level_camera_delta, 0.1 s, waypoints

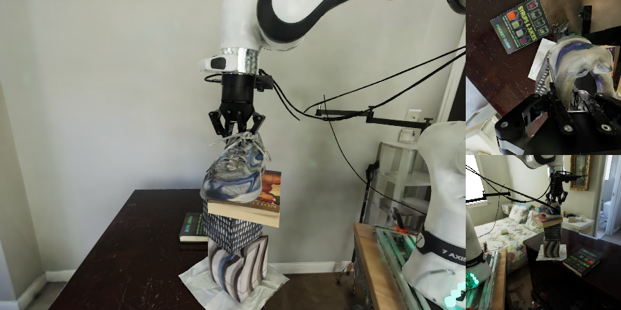R 10 127 510, -1 100 1, 93 1 -37, 26. Camera 477, 1 27 96, 100 -5 0

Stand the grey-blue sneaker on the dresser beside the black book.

R500484499500500499474
